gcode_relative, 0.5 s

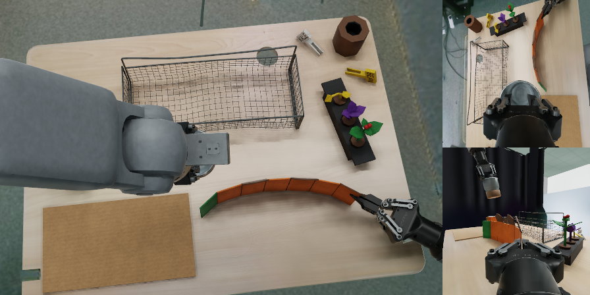R 324 -240 66, 58 81 -1, 81 -58 -1, 3. L 383 57 239, 28 -19 -94, -95 6 -30, 37. Camera 100 46 1077, 33 -4 -94, -11 -99 0

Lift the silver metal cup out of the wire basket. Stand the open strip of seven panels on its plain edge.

T1 G91 G1 X-1.2 Y-2.1 Z-0.3 A0.0 B0.2 C-0.5 S15.9
T2 G91 G1 X0.0 Y0.0 Z0.0 A0.0 B0.0 C0.0 S55.8
